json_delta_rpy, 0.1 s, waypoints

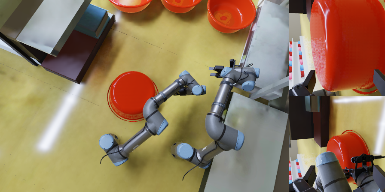R 597 -409 410, 12 88 -47, -7 -46 -88, 87. L 468 -128 181, -5 92 -39, 3 -38 -92, 87. Camera -17 72 1676, 27 -1 -96, 11 -99 4

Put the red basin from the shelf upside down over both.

{"done": true}
